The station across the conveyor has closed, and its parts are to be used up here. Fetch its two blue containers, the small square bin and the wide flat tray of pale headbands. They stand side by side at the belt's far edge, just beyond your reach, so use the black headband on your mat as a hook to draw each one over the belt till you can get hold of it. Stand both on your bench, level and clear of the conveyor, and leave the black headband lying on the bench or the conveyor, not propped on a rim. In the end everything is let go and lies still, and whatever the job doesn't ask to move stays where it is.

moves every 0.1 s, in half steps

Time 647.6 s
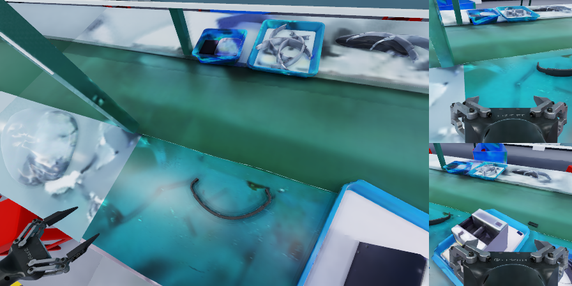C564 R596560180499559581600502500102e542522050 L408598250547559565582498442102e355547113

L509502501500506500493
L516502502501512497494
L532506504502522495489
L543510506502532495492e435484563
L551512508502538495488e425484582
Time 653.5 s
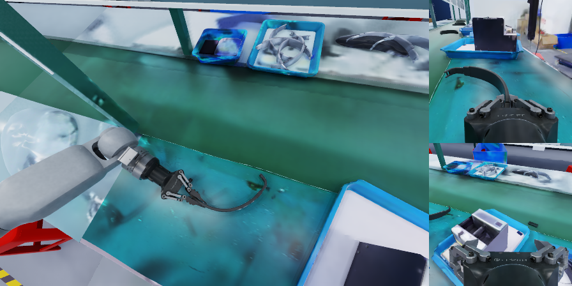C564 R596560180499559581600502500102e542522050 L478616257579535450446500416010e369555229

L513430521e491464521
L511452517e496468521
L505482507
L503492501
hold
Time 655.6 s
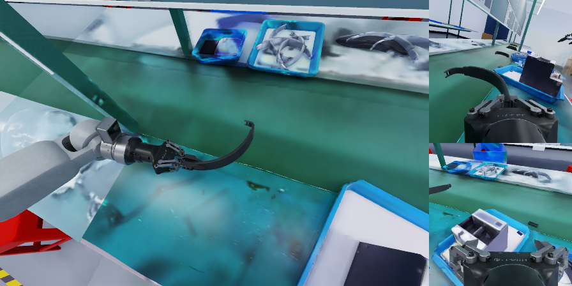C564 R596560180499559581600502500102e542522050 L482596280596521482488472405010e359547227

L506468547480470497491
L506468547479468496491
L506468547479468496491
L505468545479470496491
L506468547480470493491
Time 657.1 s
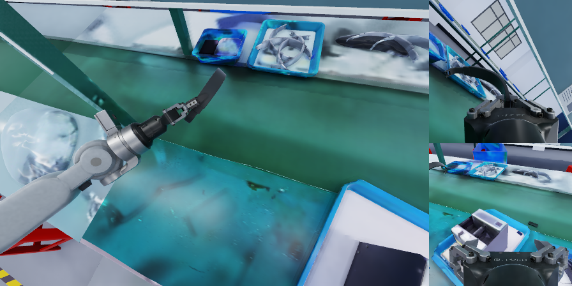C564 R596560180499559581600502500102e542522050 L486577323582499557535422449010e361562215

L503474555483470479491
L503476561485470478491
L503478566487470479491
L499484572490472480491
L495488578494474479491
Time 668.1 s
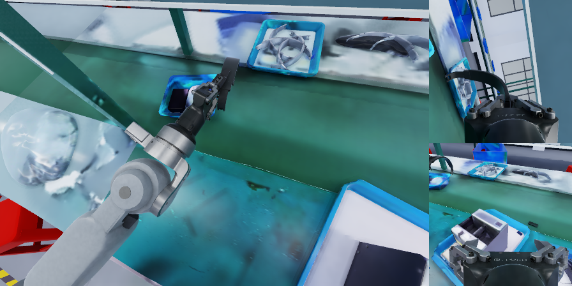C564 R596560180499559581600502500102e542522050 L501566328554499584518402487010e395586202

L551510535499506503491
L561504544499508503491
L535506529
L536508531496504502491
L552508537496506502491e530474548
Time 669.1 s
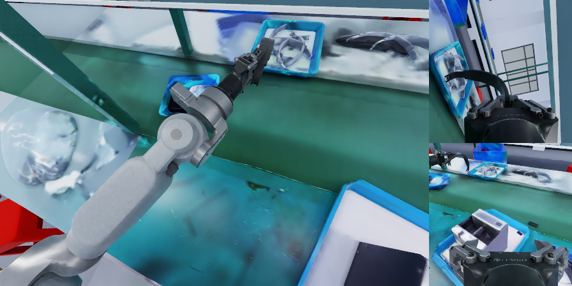C564 R596560180499559581600502500102e542522050 L525566346562502578519403487010e412576221

L535508529e522470539
L534514531499504503491e520466539
L543518541500506504491
L547514548
L525512529
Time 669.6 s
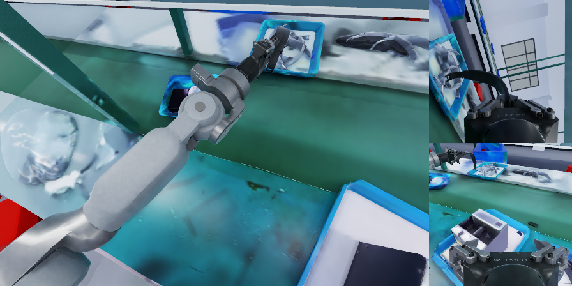C564 R596560180499559581600502500102e542522050 L535567354565503576519403487010e422567230

L512522525
L512522530e519468525
L518518529498502501491e522462528
L512516525
L506518521
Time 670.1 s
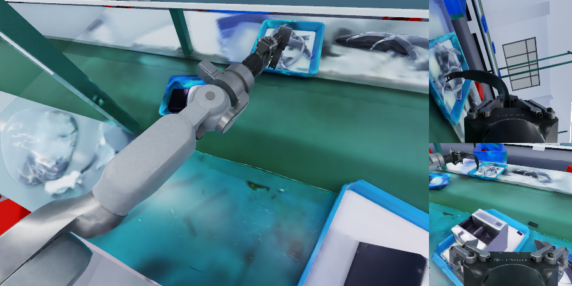C564 R596560180499559581600502500102e542522050 L538570361565503576519403488010e427560235

L507514512
L505512511
L506510510
L505508511e506478515
L504508509e506478515
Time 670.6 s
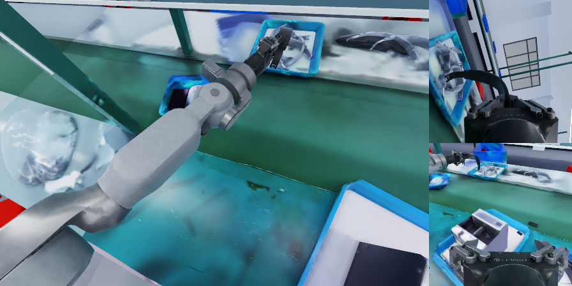C564 R596560180499559581600502500102e542522050 L540572363565503576519403488010e431556237

L503508512
L501508508
L503504501
hold
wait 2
L503506503
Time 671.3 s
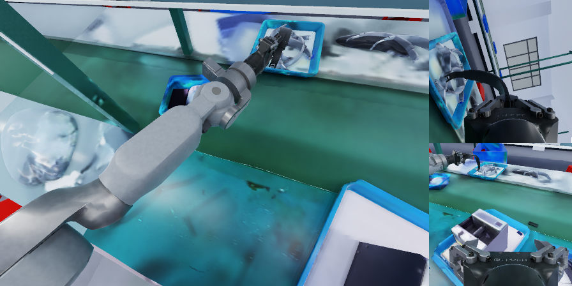C564 R596560180499559581600502500102e542522050 L540573365565504576520403488010e433554238

L504510509
L503520514
L502528516497500499491
L497536510
L491538504
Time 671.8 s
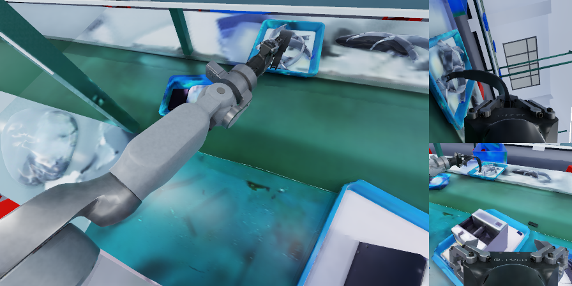C564 R596560180499559581600502500102e542522050 L541577367566503575518402488010e439550238

L489534494
L494526485
L492516469
L486508456
L486500439506500498491
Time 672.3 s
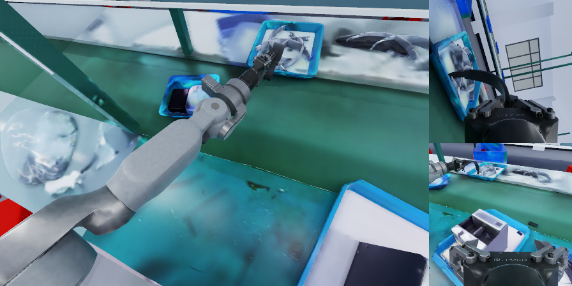C564 R596560180499559581600502500102e542522050 L537583361564504577519403489010e430559235

L485502426505500496491e419556475
L492504438e438534484
L490506439504504498491
L486508432504502498491
L484512440504500498491
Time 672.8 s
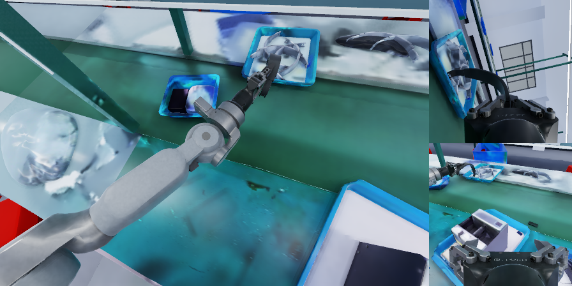C564 R596560180499559581600502500102e542522050 L532583347564499577516403484010e414569229

L485512437
L480512430502502499491
L482512434
L484508433
L481504428
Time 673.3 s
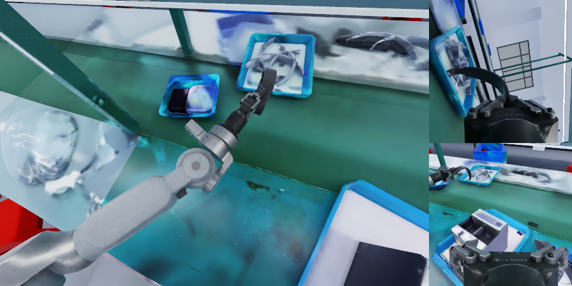C564 R596560180499559581600502500102e542522050 L526584332564497577516403483010e402575222

L479506422
L481502421
L479500422e458522455
L479502422e461522451
L487502451
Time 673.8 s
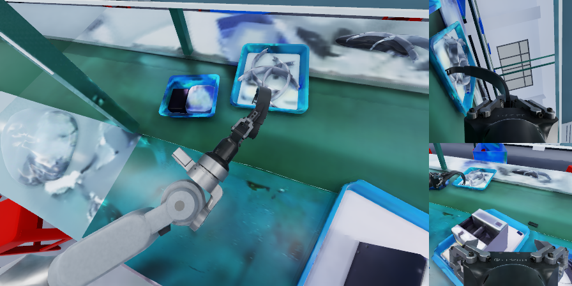C564 R596560180499559581600502500102e542522050 L520584314564497576516403483010e390580212

L486502454
L477502443
L476504425
L490504448
L490506448e482512462
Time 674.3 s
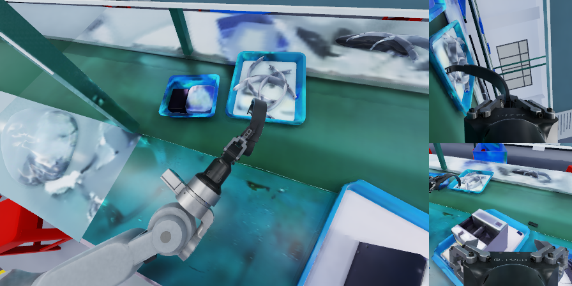C564 R596560180499559581600502500102e542522050 L515584302564497577516403482010e383581206

L480506439e475514450
L476508425
L485506452
L486506454
L483508448e481508454
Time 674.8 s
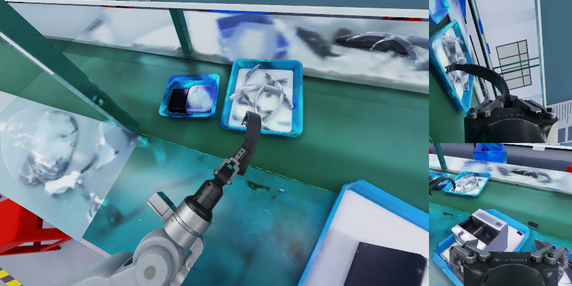C564 R596560180499559581600502500102e542522050 L510583290564496577516403482010e376582197

L485510441e484512444
L488510455
L490510465
L491510471
L493512473e497506465
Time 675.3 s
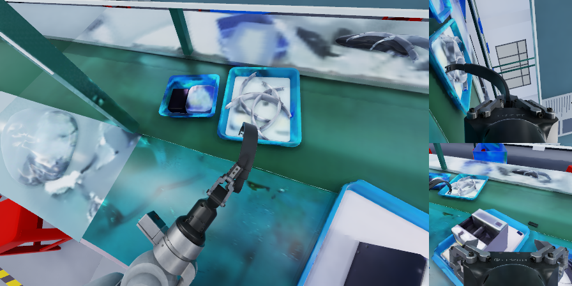C564 R596560180499559581600502500102e542522050 L507583281564496577515403482010e373583189

L495512476e500508463
L495512483
L496512484
L497512488
L497512488e502506478
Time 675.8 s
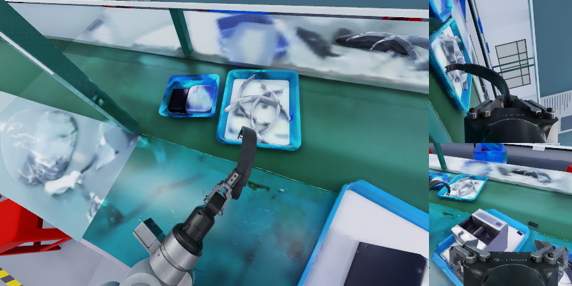C564 R596560180499559581600502500102e542522050 L506583278564496576515403482010e372584184

L496512484e501506471
L497512486
L499512492
L500512494
L500512496
L500512496
L500512496
L500512496
L500512496
L501512497
L499510498
L499510498
L499508498
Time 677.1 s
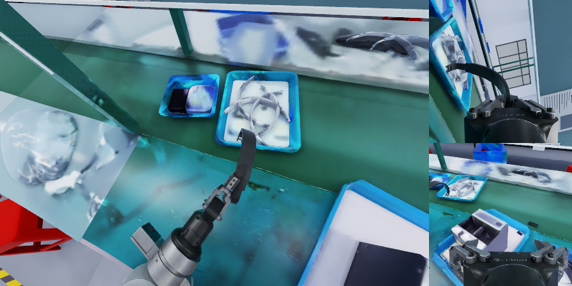C564 R596560180499559581600502500102e542522050 L506583276564496576515403482010e372585180

L500508500
L500506500
L500504500
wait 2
L501494502
L502484506
L500458506504502498490
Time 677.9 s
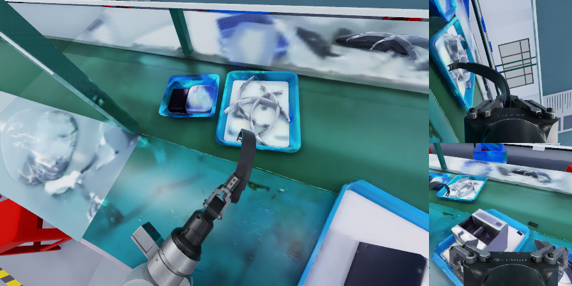C564 R596560180499559581600502500102e542522050 L506584276565499576517403484011e371584181

L496434506506504500490e490494508
L475432493512512508490e456476509
L458438480518518512490
L443458476522522517491
L444466469525524518491
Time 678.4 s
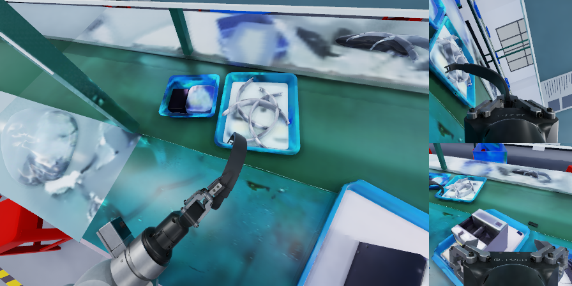C564 R596560180499559581600502500102e542522050 L497581271575504566527407474010e356573184

L442470469525526520491
L443470467525526518491
L444472469525526518491
L446478463523528519491
L447484465526528515491
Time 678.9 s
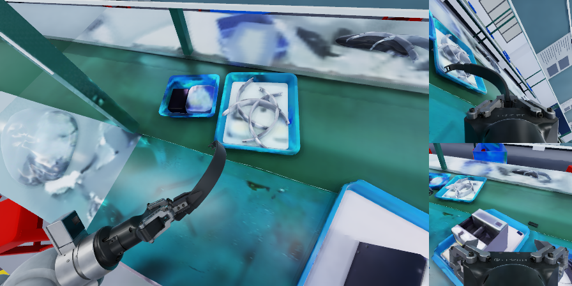C564 R596560180499559581600502500102e542522050 L481583261587512548537420453010e335547189

L449490465527528513491e460412512
L469492478520518507491e478450505
L471492482519518505491
L462496470525526507491
L468498480522520506491
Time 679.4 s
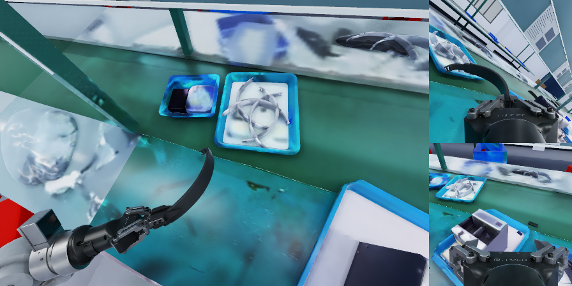C564 R596560180499559581600502500102e542522050 L469588254593515533534432435010e328529193

L468498480521520504491
L461502468524526505491
L468502480519518505491
L469502478519520505491
L462502466525528507491
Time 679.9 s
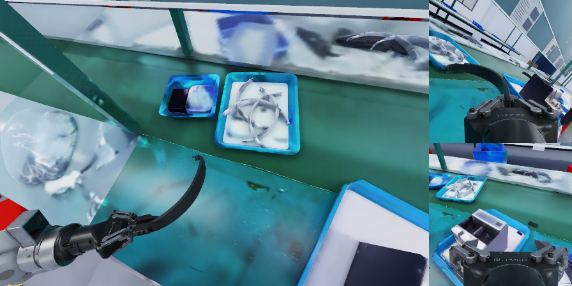C564 R596560180499559581600502500102e542522050 L458593247596519519526445420010e327519197

L469502478520520507491
L471502475519520505491
L463504461522528506491
L470506473517522506491
L470508473519522503491
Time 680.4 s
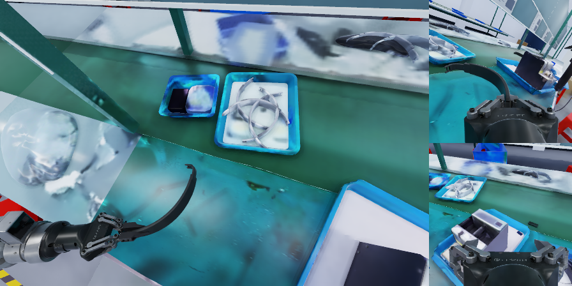C564 R596560180499559581600502500102e542522050 L448599242597525506516460410010e328509202

L463512463521526504491
L467510472517520504491
L469510472518522501491
L463518463522528500491
L466518470520522501491
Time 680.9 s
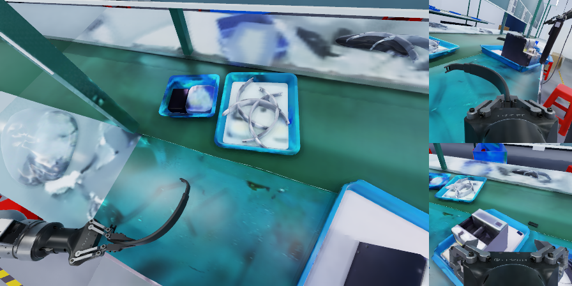C564 R596560180499559581600502500102e542522050 L436606234595530493501474403010e328508202

L465518473519522499491
L460522466522528500491e494528481
L464520476517524500491
L468516479517522500491
L469518476519522499491
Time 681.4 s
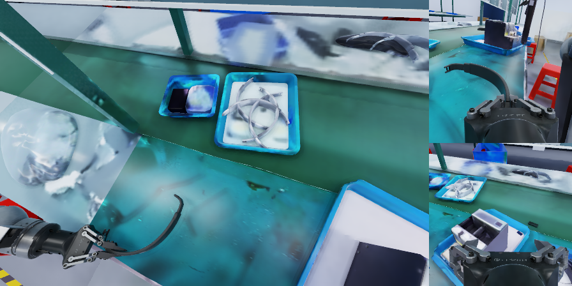C564 R596560180499559581600502500102e542522050 L425614227592534480483487402010e327514198

L474516478517520500491
L485508484512514497491
L493506488509512496491e496532474
L495510489508512499491
L496508495508508499491
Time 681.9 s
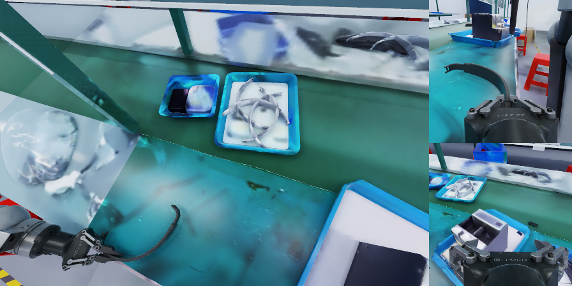C564 R596560180499559581600502500102e542522050 L420619224590537475476494403010e326520194

L498504496507508497491
L500502494506508498491e499540466
L501500493506508498491e498542462
L504500498506506498491
L506502500504506498491
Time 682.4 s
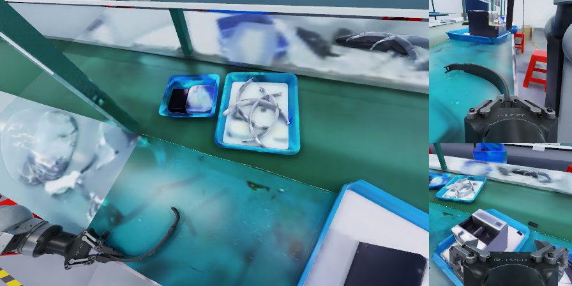C564 R596560180499559581600502500102e542522050 L419622223589537474473496404010e326526188

L506502500503506497491
L506498498503504497491e503530480
L506498498e501520482
L506498498
L506498498
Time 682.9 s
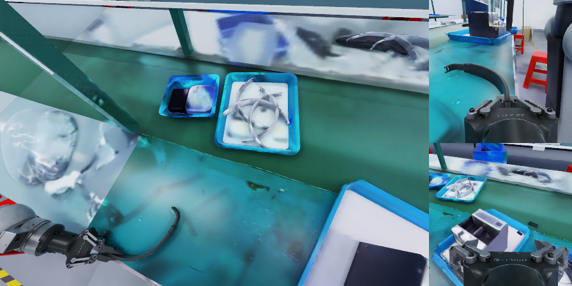C564 R596560180499559581600502500102e542522050 L419623224589536474473497404010e327530186

L505498496
L505498496
L506498498
L506498498
L505498496
L505498496
L506498498
L506498498
L505498496
L505498496503504501520
L506498498503504501520
L505494496502506499516
L507492495503506497505
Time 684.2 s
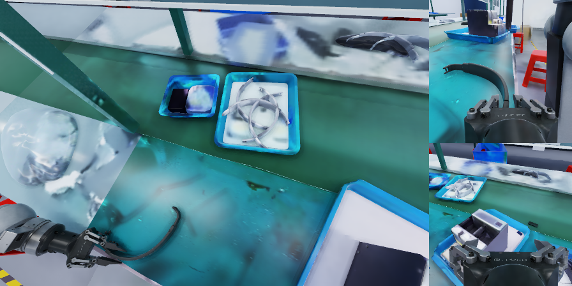C564 R596560180499559581600502500102e542522050 L419623224589537473472497404027e327530186

L506494498
L504496498
L502496499
L499486503503502501505
L498474505501500502505
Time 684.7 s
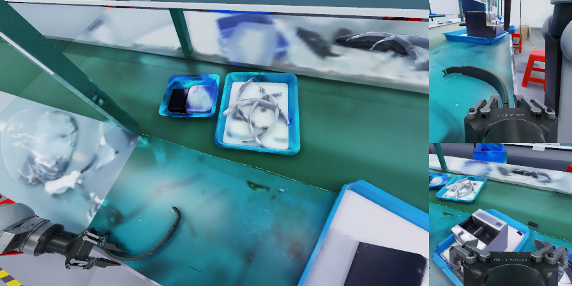C564 R596560180499559581600502500102e542522050 L419621224589537473471498404030e326528186

L507452527504498505507
L514442544507496508505e490462497
L523444557510496509505e493488483
L525458557510494509500
L527462560510494509500
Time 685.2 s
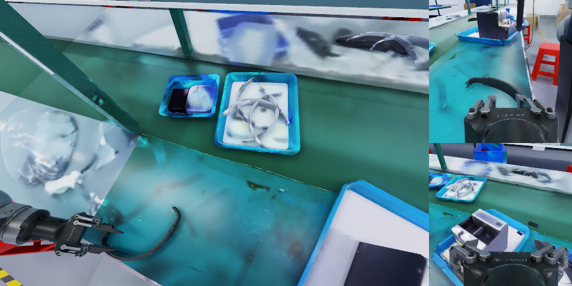C564 R596560180499559581600502500102e542522050 L423610236586546479476502403038e325521188

L519474537507496506500
L520482539507496508500
L523488551506494510500
L528478569509496511500
L517486543506498509500
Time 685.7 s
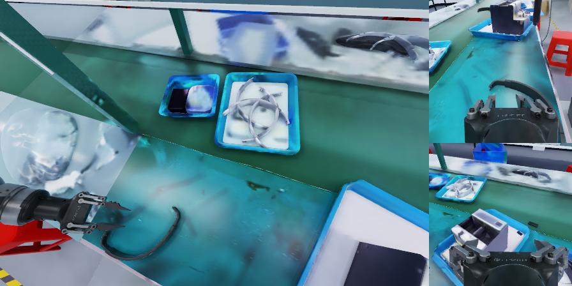C564 R596560180499559581600502500102e542522050 L428605250583554486479507402038e326514195

L517494541506498509500
L522500554505494513500
L526494569509496516500
L517500543505498511500e542420576
L515504542505498511500
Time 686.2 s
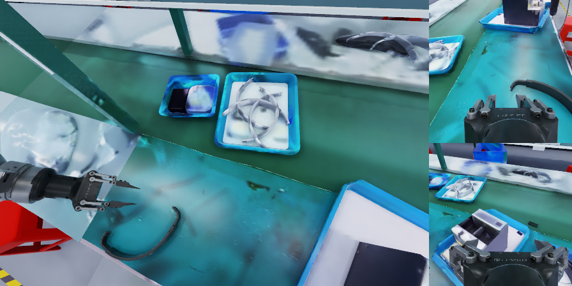C564 R596560180499559581600502500102e542522050 L434604263577563492482510402038e334497213

L515508554503494514500
L524496570508494514500
L515498548506496510500
L517500547505496511500
L520500561505496513500
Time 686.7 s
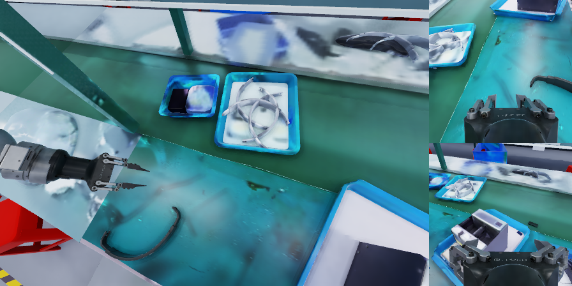C564 R596560180499559581600502500102e542522050 L439604276570571498485512402038e344488224

L527494573508496514500
L514498550506496509500
L516500550504496509500e528494526
L518502562505494513500
L530494574508496514500
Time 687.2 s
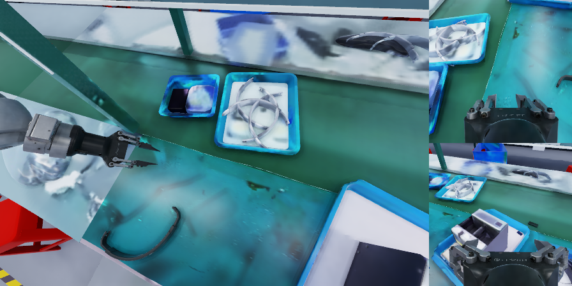C564 R596560180499559581600502500102e542522050 L445603291562578504486516402038e355484234

L516498550506496509500
L514504550504496509500
L516510560501496513500
L528502575503498514500
L514500555504496509500
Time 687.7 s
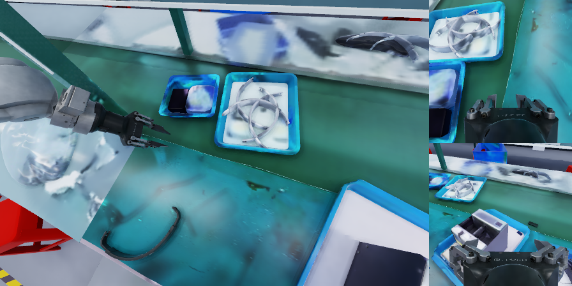C564 R596560180499559581600502500102e542522050 L450604305554584507487517402038e369482242

L512504551502496510500
L516510560501496513500
L528504575503496512500e566518534
L514502555503496507500e536516520
L510502550503496507500
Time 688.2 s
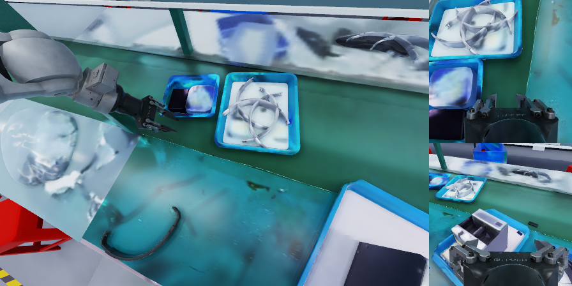C564 R596560180499559581600502500102e542522050 L455606317546588509488517402038e381484249

L511506549501498508500
L520500550502498506500
L510502546502496506500
L502500527
L505500522
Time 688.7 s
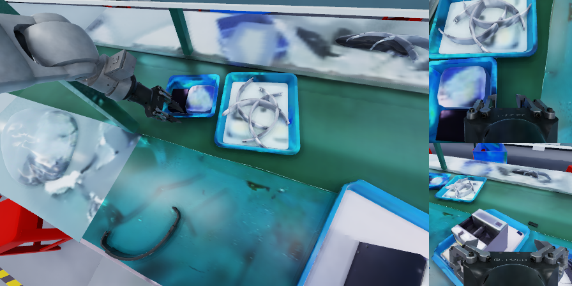C564 R596560180499559581600502500102e542522050 L458606326542590511488517402038e390487252

L504502520
L506502521501500502500
L506498519
L505498517
L502500514
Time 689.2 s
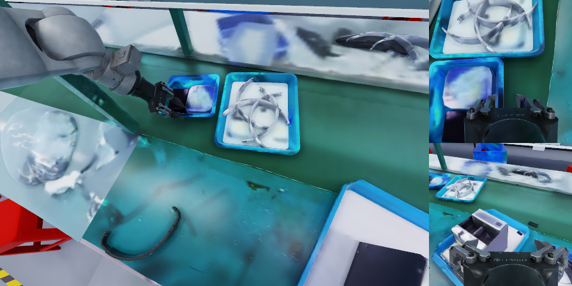C564 R596560180499559581600502500102e542522050 L459607330541591511488517402038e394490253

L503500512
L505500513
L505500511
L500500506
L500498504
